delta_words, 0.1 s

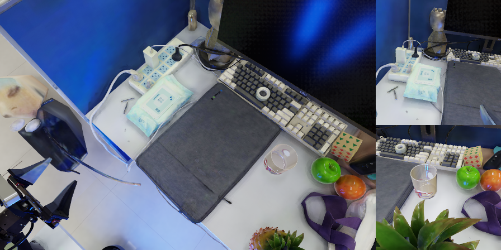R 220 558 -51, 37 36 86, 92 -1 -39, 25. L -282 535 104, 59 4 81, 80 -16 -58, 88. Camera 773, 1 92 38, 100 -1 0

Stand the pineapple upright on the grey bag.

R up 2 tipaway 0 close 25
